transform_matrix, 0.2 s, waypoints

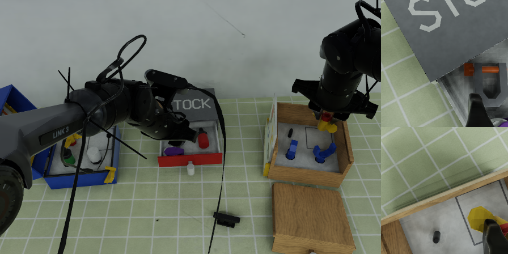R 468 -218 112, 28 -18 -94, -54 -84 0, 19. L 461 91 80, 44 -24 -87, -47 -88 1, 39. Camera 24 42 581, 67 2 -74, -1 -100 -4
right matrix: 0.791 -0.543 0.283 0.468 -0.512 -0.840 -0.181 -0.218 0.336 -0.002 -0.942 0.112; gripper: 0.019
left matrix: 0.766 -0.469 0.439 0.461 -0.404 -0.883 -0.239 0.091 0.500 0.005 -0.866 0.080; gripper: 0.039

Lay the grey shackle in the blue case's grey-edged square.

right matrix: 0.791 -0.542 0.284 0.468 -0.511 -0.841 -0.180 -0.218 0.336 -0.002 -0.942 0.112; gripper: 0.015
left matrix: 0.762 -0.469 0.447 0.472 -0.408 -0.883 -0.231 0.086 0.503 -0.006 -0.864 0.059; gripper: 0.042
